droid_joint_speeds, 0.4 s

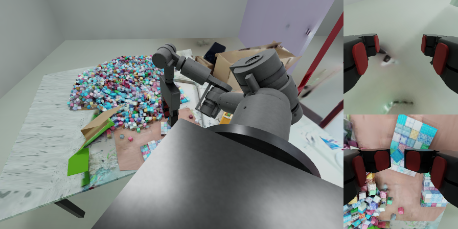R joints 138 -55 66 73 44 -110 -44, 479 -615 64, 1 1 -100, -80 60 0, 3. L joints -82 -90 107 -97 22 45 -27, 709 426 -12, 75 2 -67, 0 -100 -3, 106. Torso joints 553. Base. Head -59 46. Camera 106 -48 816, 37 -59 -71, -85 -53 -1

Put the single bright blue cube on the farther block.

[0.00, 0.00, 0.00, 0.00, 0.00, 0.00, 0.00, 1.00, 0.00, 0.00, 0.00, 0.00, 0.00, 0.00, 0.00, 0.00, 0.000, 0.000, 0.000, -0.005, 0.00, 0.00]
